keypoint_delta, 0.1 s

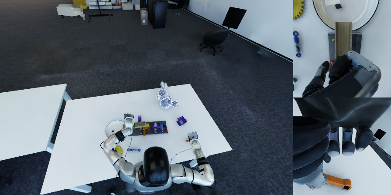R 382 976 409, 25 97 3, 10 1 -99, 26, tips 6 -77 135, 6 -116 133, 13 -77 86, 27 -80 86, 39 -82 70. L -115 860 498, 3 100 -1, -10 2 100, 54, tips 4 60 138, 0 128 135, 10 78 86, 25 81 82, 38 84 71. Camera 1011, 1 75 66, 100 -2 0

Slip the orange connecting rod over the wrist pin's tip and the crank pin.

R501501499501500504502500495t500499500i500501500m500500500r500500500 L500500500500500504500500496t500500500i500500500m500500500l500500500
